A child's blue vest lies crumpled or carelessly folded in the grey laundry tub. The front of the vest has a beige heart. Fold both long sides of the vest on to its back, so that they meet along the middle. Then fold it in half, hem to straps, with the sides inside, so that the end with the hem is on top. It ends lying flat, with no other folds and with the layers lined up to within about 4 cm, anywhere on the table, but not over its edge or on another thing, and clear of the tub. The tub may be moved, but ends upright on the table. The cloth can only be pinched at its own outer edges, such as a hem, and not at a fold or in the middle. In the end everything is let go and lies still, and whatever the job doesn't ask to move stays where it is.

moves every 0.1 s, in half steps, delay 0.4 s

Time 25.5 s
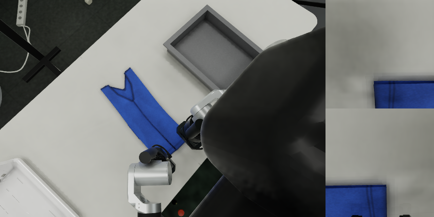C576 R521725272481597483568501427032e583640318 L501725253519597518432500573035e493649179

R497500497500500500489 L501500501500500500489
R497498497500500500489 L503500500500500500489
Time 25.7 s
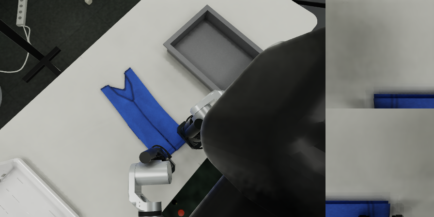C576 R522727273482597483568500427015e583641317 L501727253519597517432500573017e493649180

hold
hold
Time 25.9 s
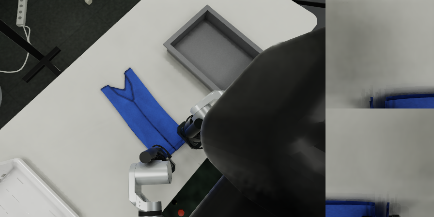C576 R522727273481597482569500427012e584641317 L501727253519597518432500573012e493649180

hold
hold
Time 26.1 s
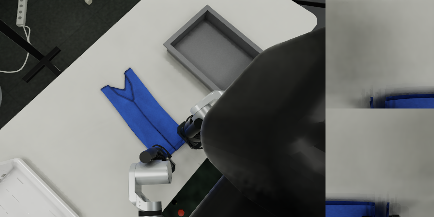C576 R522728273481597482568500427012e584641316 L501727253518597518432500573012e493649180

R508456490490498492490 L513456491492498491490
R517414480482496483490 L524414481484494482490
R518396481481494485490 L525398480483494481490
R520398477480494483490 L528400477481494479490
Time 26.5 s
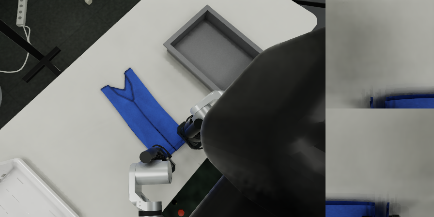C576 R522728273481597483569500427012e584641317 L501727253518597517432500573012e493649180

R527404473480494480490e496486517 L535404474483494478490
R530408470480494480490e498492510 L538406471483494478490
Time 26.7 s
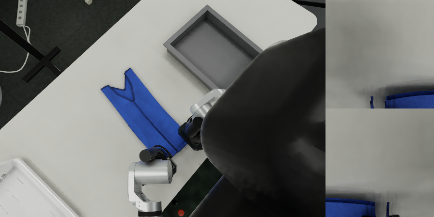C576 R524722270487597477569492428012e584640319 L504722251523597512431507572012e493649180

R540414461480496480490 L545414463483496478490e476494500
R543420458480496480490 L550420460483496478490e444482494
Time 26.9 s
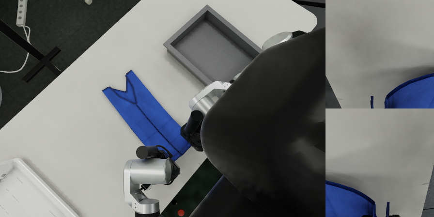C576 R527711267494595470569482430012e583637322 L507711248530595505430518569012e492649180

R548428452478496482490 L554428452483498481490
R552434448480496480490 L558434448484498479490
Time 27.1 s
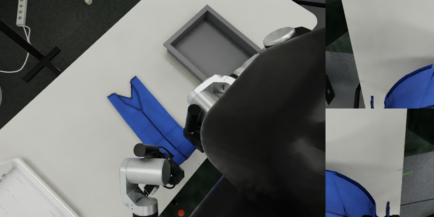C576 R530701264503593462569471434012e582635324 L511701244538593499431529566012e491649181

R560438444481496479490 L567440446483498478490
R561442440480498480490 L568444441483498478490e484486476
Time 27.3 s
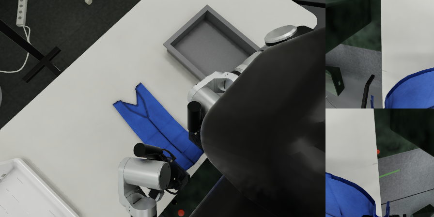C576 R536693260511589456567460437012e582635325 L516693240546588493432540561012e489648180

R536468462488500489490 L540468464492500488490e491490484
R509492489 L512492492
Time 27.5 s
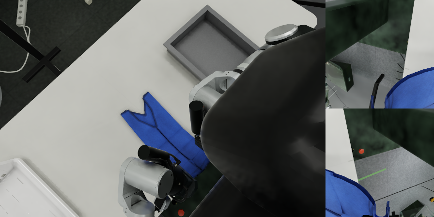C576 R541685255519584449565451442012e582634325 L522685234553584487435550557012e484646179

L501500504
L501498504
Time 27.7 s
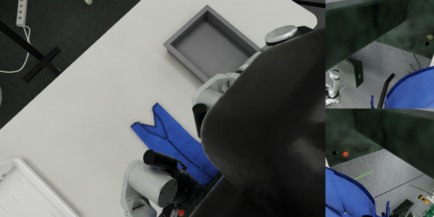C576 R548679249526579444561442446012e582635324 L529679228559578482439559553012e483645177

L501498504
L501500504
